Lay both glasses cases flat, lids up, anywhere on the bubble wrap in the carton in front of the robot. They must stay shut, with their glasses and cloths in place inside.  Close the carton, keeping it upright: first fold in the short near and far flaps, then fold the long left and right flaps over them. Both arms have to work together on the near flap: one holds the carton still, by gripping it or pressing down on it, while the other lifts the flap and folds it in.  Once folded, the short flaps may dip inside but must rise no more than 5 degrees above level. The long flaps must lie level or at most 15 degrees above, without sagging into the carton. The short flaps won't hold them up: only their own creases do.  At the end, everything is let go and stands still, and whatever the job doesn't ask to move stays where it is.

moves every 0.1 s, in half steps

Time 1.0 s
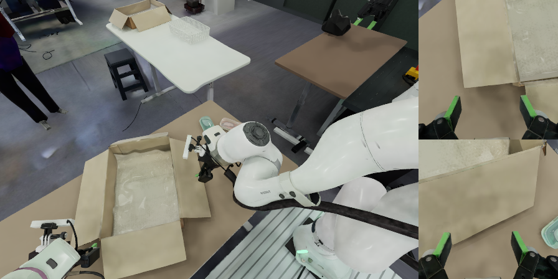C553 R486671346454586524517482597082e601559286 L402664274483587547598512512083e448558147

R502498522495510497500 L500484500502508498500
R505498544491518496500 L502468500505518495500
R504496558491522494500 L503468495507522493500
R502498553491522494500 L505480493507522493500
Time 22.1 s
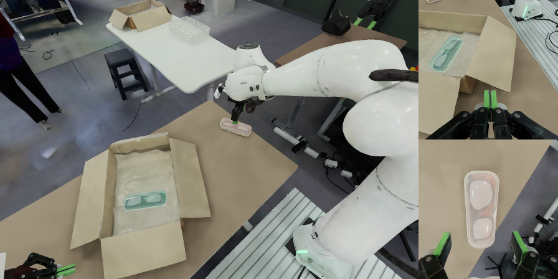C553 R530675412501600500541500591082e583565314 L408657261573559536545500410000e399576130

R495566503
R496560501
R498570500
R496554503
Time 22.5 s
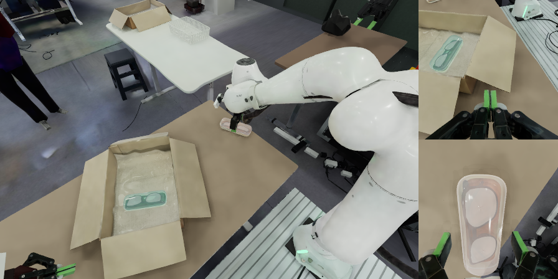C553 R530688412501600500541500591082e580568318 L408657261573559536545500410000e399576130

R496530503
R496506501500500502460
R498502500500500502460
R498502500500498502460
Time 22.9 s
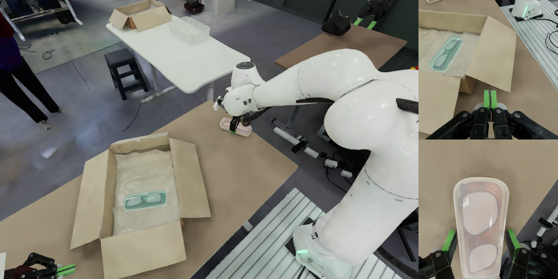C553 R530691412500600500541500591066e579568320 L408657261573559536545500410000e399576130

R500500500500498500460
R500500500500500500460
R498500500500500500460
R498500500500500500460
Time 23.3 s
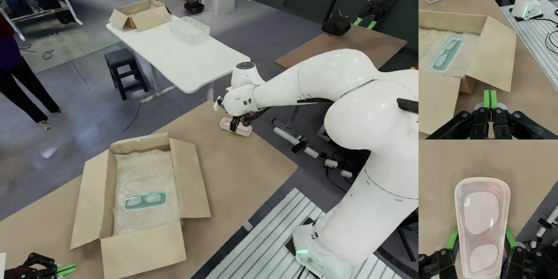C553 R530691412500600500541500591062e579568319 L408657261573559536545500410000e399576130

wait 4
R500472500
R500446500
R489408488500492500490
R479392478498484500490
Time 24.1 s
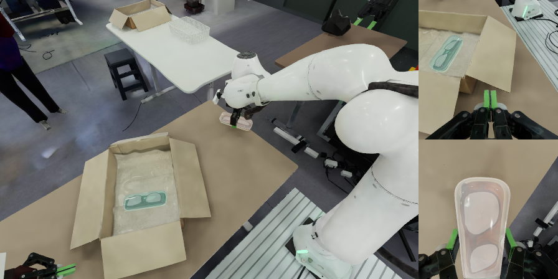C553 R528677411500600500537500593062e582566315 L408657261573559536545500410000e399576130

R464392464498478500490
R460398463500474498490
R477446476500484498490
R496486493
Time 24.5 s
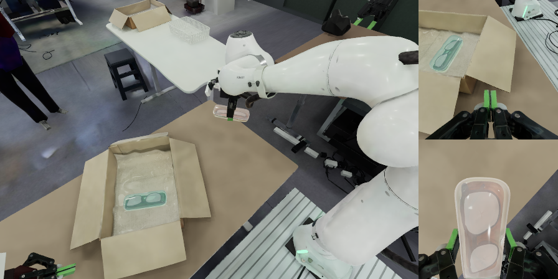C553 R521661405500600500525500597062e585563308 L408657261573559536545500410000e399576130

R509512506
R500506502
R495496497
hold
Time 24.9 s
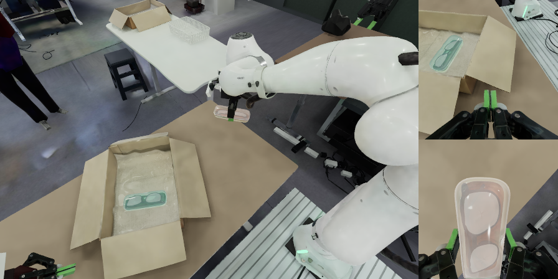C553 R522662406500600500525500597062e585563309 L408657261573559536545500410000e399576130

hold
hold
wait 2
R479500486500496500490
R458500472
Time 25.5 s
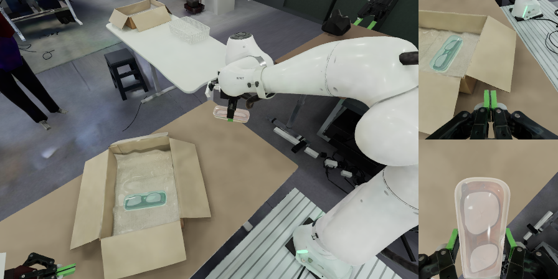C553 R519662404500600500523500597062e584563309 L408657261573559536545500410000e399576130

R441500459500494500490
R443500461500492500490
R446498466500494500490
R442498467500494500490
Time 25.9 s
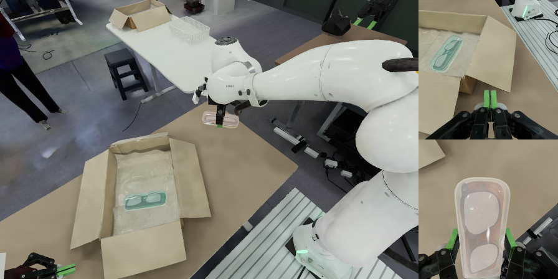C553 R507661396500600500518500598062e582563308 L408657261573559536545500410000e399576130

R439498463500494500490
R441500463500494500490
R444500464500494500490
R444500464500494498490
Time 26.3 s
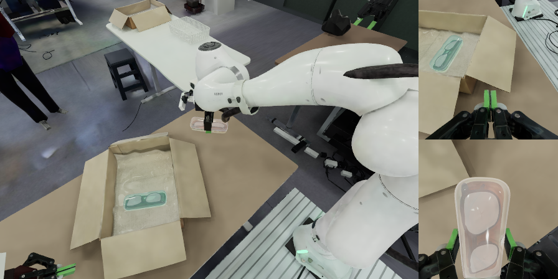C553 R495661387500600499512501599062e579564307 L408657261573559536545500410000e399576130

R442498465502494498490
R442498465502494500490
R442498465500494500490
R444500466500494500490
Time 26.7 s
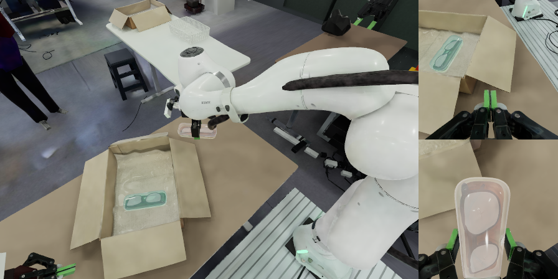C553 R482661379500600500507500600062e575565308 L408657261573559536545500410000e399576130

R440498465500494500490
R442498465500494500490
R442498465502494498490
R442500467502494498490
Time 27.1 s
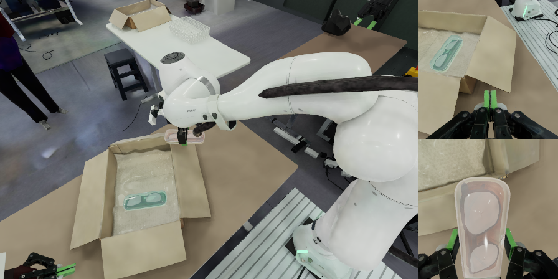C553 R470661371500600500502500600062e569568309 L408657261573559536545500410000e399576130

R440500465500494498490
R442498465500494500490
R442496467500494500490
R441498463502494500490
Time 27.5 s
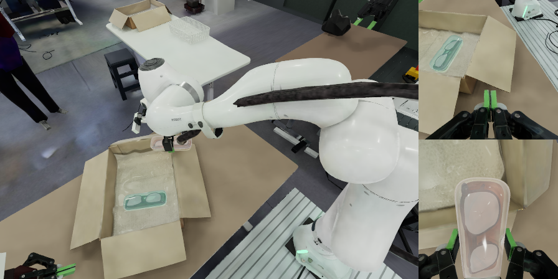C553 R458660363500600499497501600062e563571310 L408657261573559536545500410000e399576130

R442498465502494498490
R440500467502494500490
R440498467500494500490
R442498467500494500490
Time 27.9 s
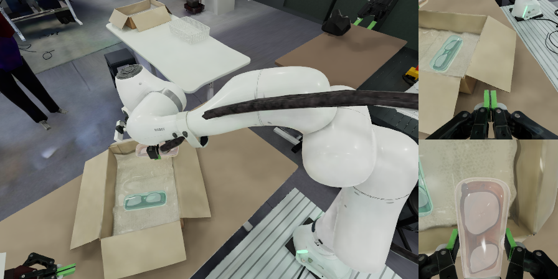C553 R445660355500600500491500600062e556576310 L408657261573559536545500410000e399576130

R442506465500494498490
R442514465502494498490
R445518468502494500490
R456534476
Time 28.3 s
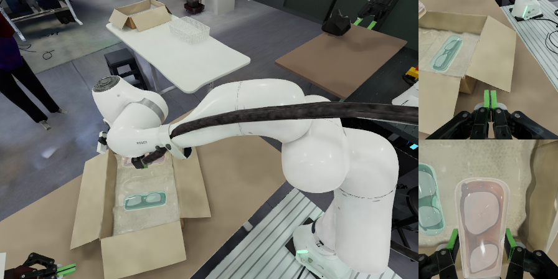C553 R434664347500600500487500599062e547582311 L408657261573559536545500410000e399576130

R468552484500498500490
R473564489500496500490
R480560494
R492548500
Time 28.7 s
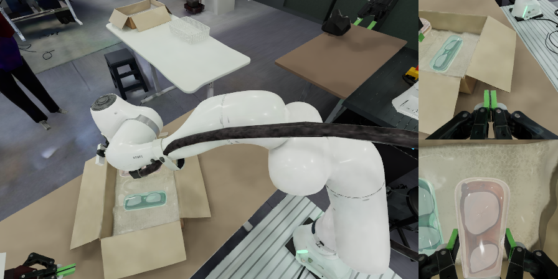C553 R430676344501600500484501599062e543587311 L408657261573559536545500410000e399576130

R501542504
R499536504
R498528502
R498516502
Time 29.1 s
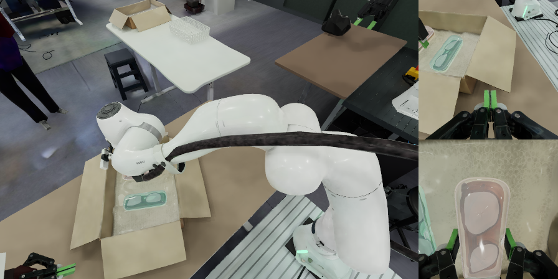C553 R430683344501600499484501599062e542588312 L408657261573559536545500410000e399576130

R498516502
R498516502
R498518502
R498516502
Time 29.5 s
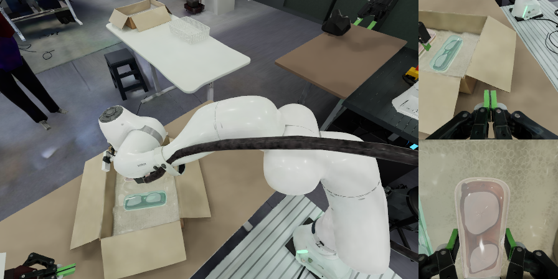C553 R430686344501600499485501599062e541589312 L408657261573559536545500410000e399576130

R498512502
R498510502
R498510502
R498506502500500500514
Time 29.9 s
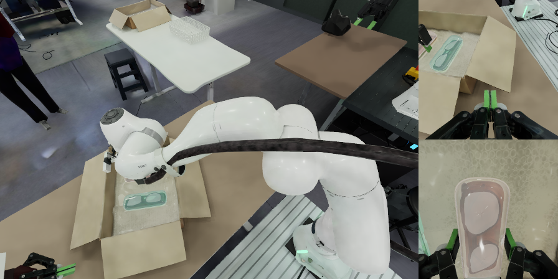C553 R430688344501600499485501599061e541590313 L408657261573559536545500410000e399576130

R498504502500500500514
R498500502502500500514
R498500502502500500509
hold
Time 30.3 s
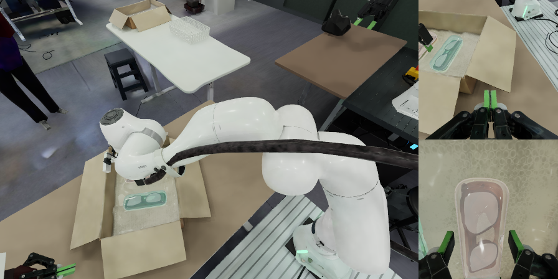C553 R430688344501600500484500599076e541590313 L408657261573559536545500410000e399576131

hold
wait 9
R500480498497500507500 L505524503
R500462498496498511500 L511546504
R508440500493496518491 L514558507
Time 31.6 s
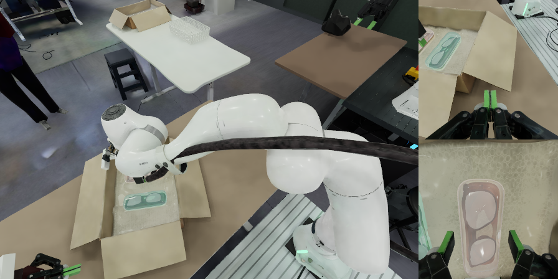C553 R429683345495600499484501599075e544587312 L409663261573559536544500410000e397577132

R513432502492494522491 L512550508
R513440503492494522494 L507540505
R524450507491492528479 L511550504
R529456511491490535479 L513560505
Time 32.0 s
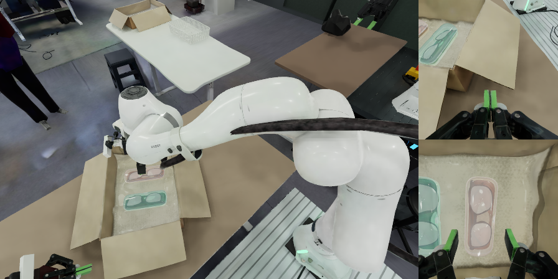C553 R431670346477597493478502598061e555577312 L412673262573559536545500410000e394578136

R540458514490492539460 L509540506
R541454512487492537467 L503510505
R537462509487490537460 L496492501
R540470514489490537469 L500496498
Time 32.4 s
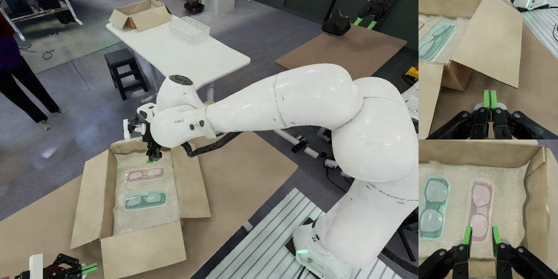C553 R439661350453587482471504596024e569568309 L412676263573559536545500411000e392579137

R539482512490490539472
R541488510490490539481
R544498514490492539490
R544504514489492537500
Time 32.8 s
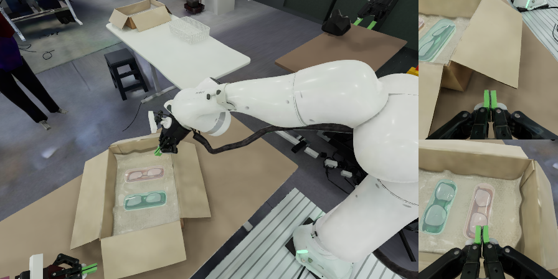C553 R447659352433569472464503593000e576565307 L412676263573559536545500410000e392579137

R537516509492492532500
R528524509495494524500
R522524506495496517500
R515516505497498513500
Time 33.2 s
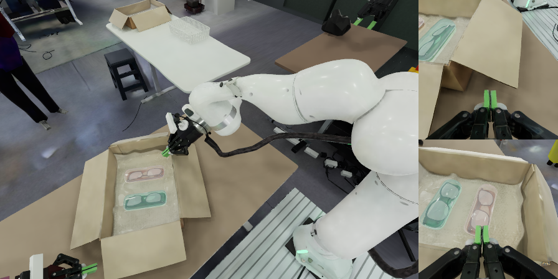C553 R452663354424556466460501592000e577565310 L412676263573559536545500410000e392579137

R509514504499500506500
R504516499
R500518498
R500514502
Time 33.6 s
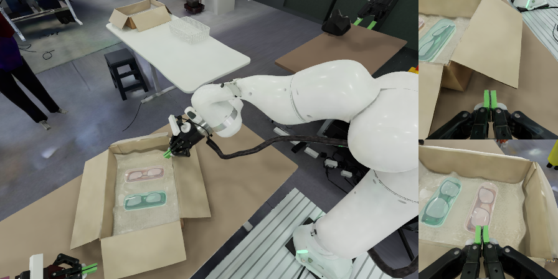C553 R453666354424555466459501591000e577566311 L412676263573559536545500410000e392579137

R503512504
R503512504
R502516502
R502514502
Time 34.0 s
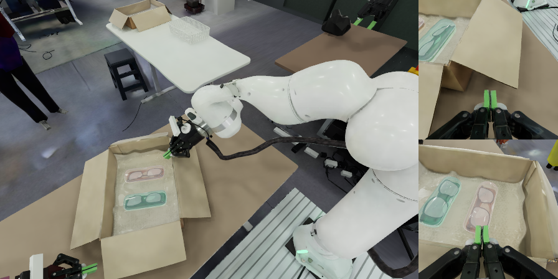C553 R453667354423554466459501591000e577566312 L412676263573559536545500410000e392579137

R505512503
R507512503
R507512503
R507512503
R507512503
R507512503
R507512503
R507514503 L507526507
R507514503 L515552515500498500500
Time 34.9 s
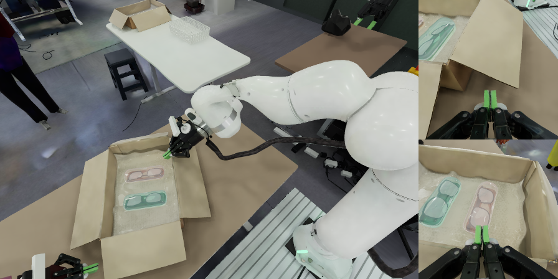C553 R452667354423554466459501591000e576566312 L413679263572559536545500411000e391580138

R507514503 L527552521
R507514503 L529530521
R507514503 L522504510
R507514503 L517494503
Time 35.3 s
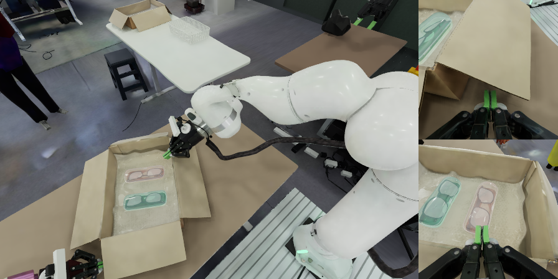C553 R452667354423554466459501591000e576566312 L419684267572559536545500411000e388582142

R507514503 L512466487
R507514503 L505440476
R507514503 L501448473
R507514503 L499450486
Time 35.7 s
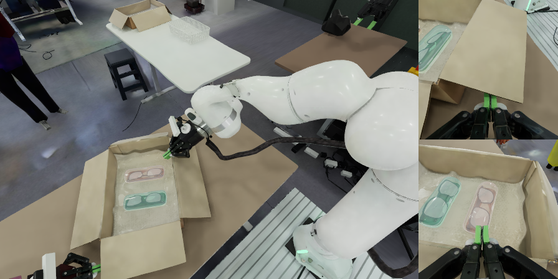C553 R452667354423554466459501591000e576566312 L420675263572559537546500411000e393579135

R507514503 L502442502
R507514503 L501426504
R507514503 L496430511
R507514503 L495438524
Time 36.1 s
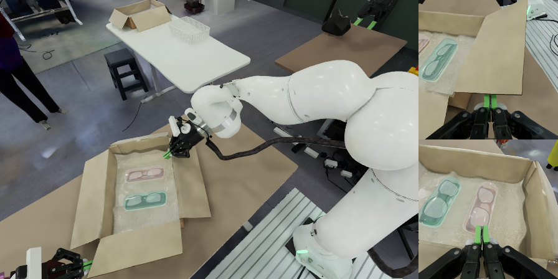C553 R452667354423554466459501591000e576566312 L419661265572559537546500411000e396577133

R507514503 L495438536
R507514503 L493452548
R507514503 L489466557
R507514503 L490476561
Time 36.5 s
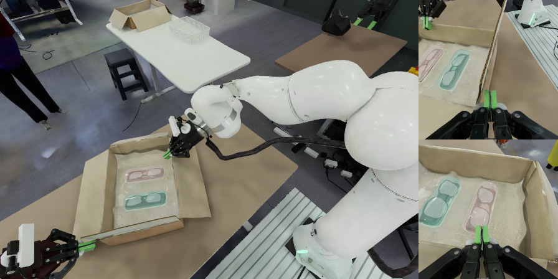C553 R452667354423554466459501591000e576566312 L418651276572559537546500411000e395576139

R507514503 L493490565
R507514503 L493506565
R507514503 L497514566
R507514503 L499526564
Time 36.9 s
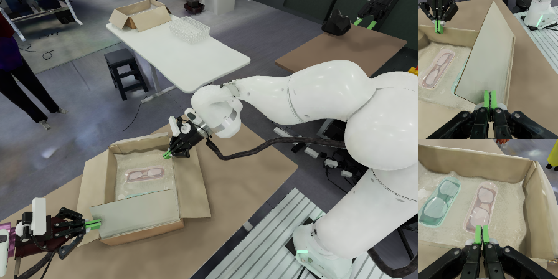C553 R452667354423554466459501591000e576566312 L417652289572559537545500411000e392577152

R507514503 L497540556
R507514503 L499540543
R507514503 L500536529
R507514503 L495538515
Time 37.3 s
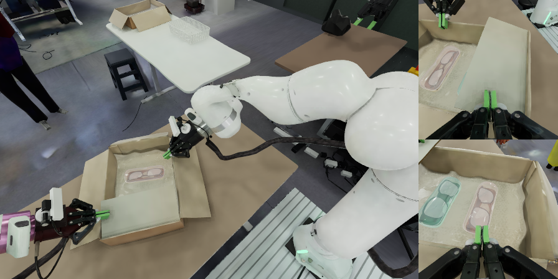C553 R452667354423554466459501591000e576566312 L418661296572559537546500411000e388581161

R507514503 L493536507
R507514503 L497524507
R507514503 L492484502
R507514503 L487454498500502502500
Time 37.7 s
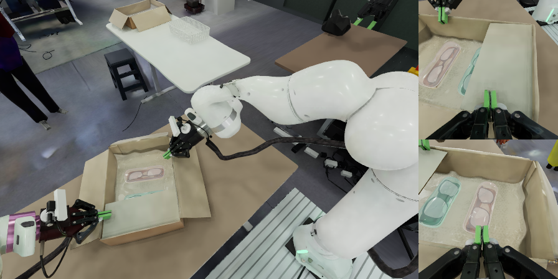C553 R452667354423554466459501591000e577566312 L417662298572558537546500411000e386583162

R507488503 L469460488500506500500
R507462503 L453484479500508500500
R509458523 L438510478502508498500
R508474541500498500500 L434514479502510498500
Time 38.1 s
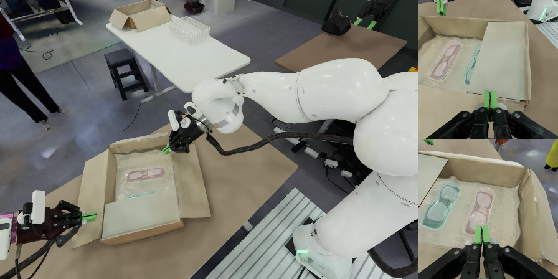C553 R453660356423555466460500591000e578565310 L407660294574558534541500409000e385584160

R509498553 L436514478500510498500
R504502562500496498500 L437516480500510500500
R501498565 L437518480500508500500
R500502569502496498500 L437520480500508498500
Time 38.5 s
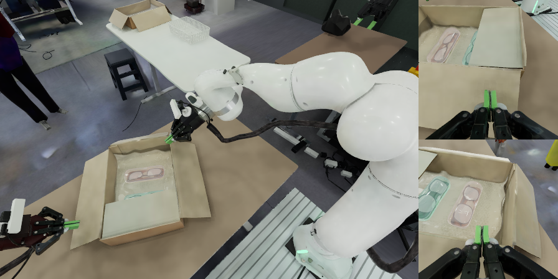C553 R454660369425556465457500591000e577568317 L393664289576558529536500407000e380590160

R503508573 L439526482500508498500
R503510573500496498500 L442536485
R498506570500496498500 L444538487502504500500
R497518564500496498500 L448540486
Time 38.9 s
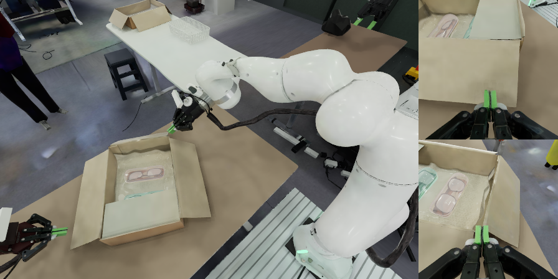C553 R454662384426556463455500589000e574574327 L381672286578557527533500406000e375598161

R498532560502496498500 L448544486
R500536551 L455544491
R499520535 L473526495
R501520516 L490506500
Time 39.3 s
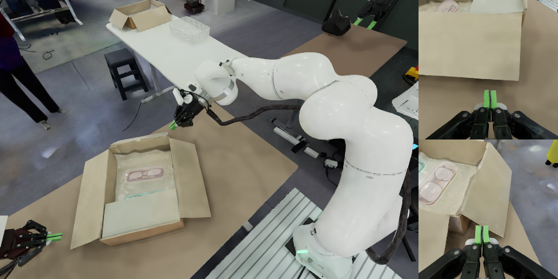C553 R454668393427557462454500589000e571580335 L374680284578556527533500406000e372604162

R501528504 L498494500
R501536504 L500494498
R499530506 L498496498
R499518506 L500496498
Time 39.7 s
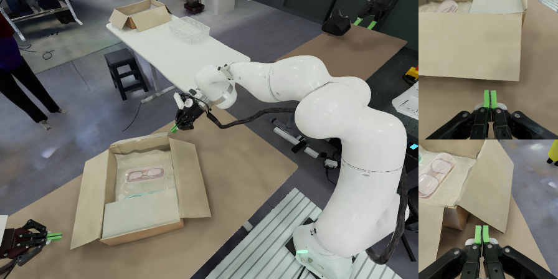C553 R454674394428557462453500588000e570583337 L374679284578557527533500406000e372604162

R499514504 L500496498
R501514504
R499514504
R499514504
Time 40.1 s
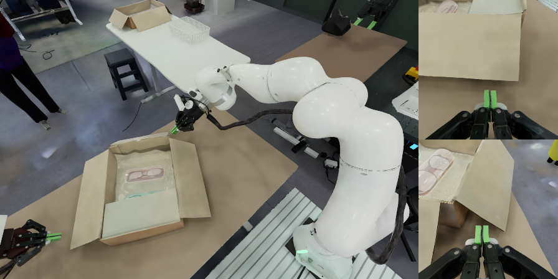C553 R454677394428557462453500588000e570584338 L374679284578557527533500405000e372603162

R499514504
R501508504
hold
hold
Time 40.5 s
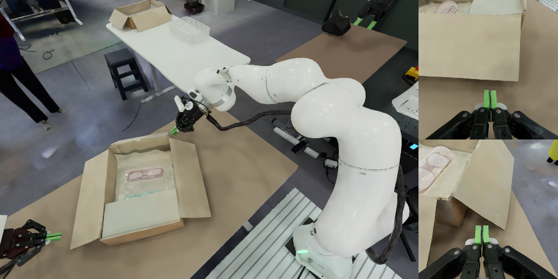C553 R454678394428557462453500588000e569585339 L374679284578557527533500405000e372603162

hold
hold
hold
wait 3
R496526491
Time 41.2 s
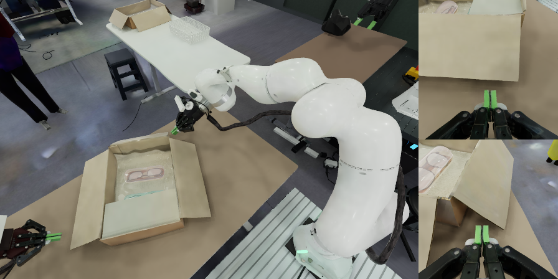C553 R454679394427557462454500589000e569585339 L374679284578557527533500405000e372603162

R492552481
R477552476
R466528482
R468498492
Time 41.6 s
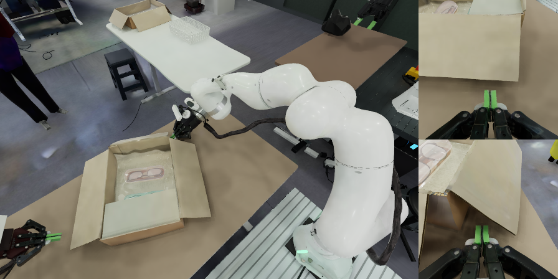C553 R449687390427557462454500589000e566587340 L374679284578557527533500405000e372603162

R477496497
R485478517
R487456537
R491424545
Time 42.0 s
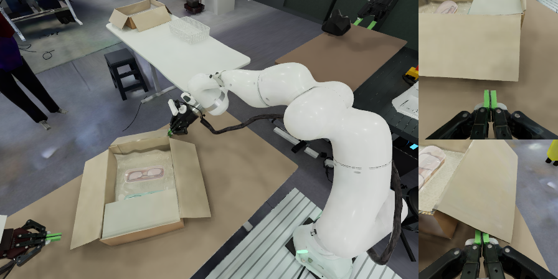C553 R446680394427557463454499589000e566588340 L374679284578557527533500405000e372603162

R491412538
R498404509
R503402483
R514418446
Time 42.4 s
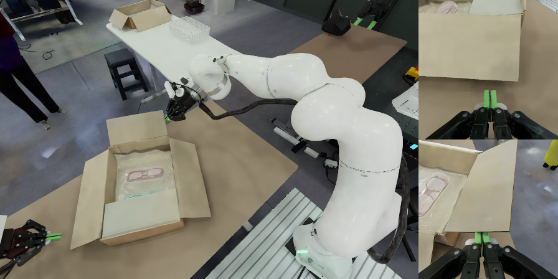C553 R446660395427557462454499589000e569582335 L374679284578557527533500405000e372603162

R517432425
R516464419
R514484428
R510498437
